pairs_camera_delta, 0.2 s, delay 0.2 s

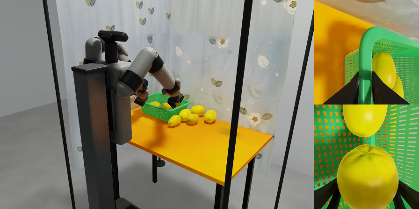R 140 7 1845, 14 65 75, 65 -63 42, 63. L -107 -17 1842, 3 31 95, 48 -84 26, 16. Camera 720, 0 -94 -34

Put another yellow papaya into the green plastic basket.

R: position x=+2 y=+14 z=+14 rotation rx=+2.6 ry=+2.3 rz=+1.5 grip=-5 | L: position x=+0 y=+0 z=+0 grip=-6
